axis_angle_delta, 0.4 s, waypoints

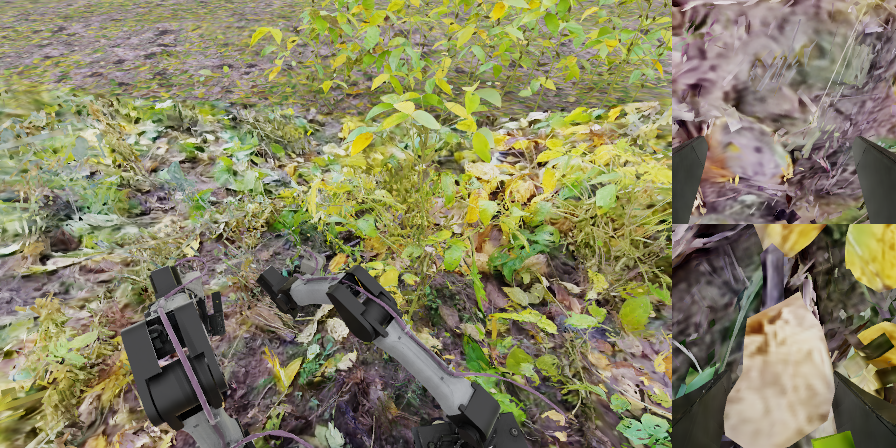R 491 45 52, 72 -52 -46, -59 -81 -3, 58. L 311 341 159, 47 3 -88, 12 -99 2, 86. Camera -197 80 987, 71 -10 -69, -14 -99 0

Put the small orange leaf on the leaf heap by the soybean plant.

right position: 1.1 -2.0 -1.8; rotation: -0.83 0.55 -0.10 3.3; gripper: 5.4
left position: 0.1 0.3 0.1; rotation: 0.74 -0.54 0.40 0.8; gripper: 8.7
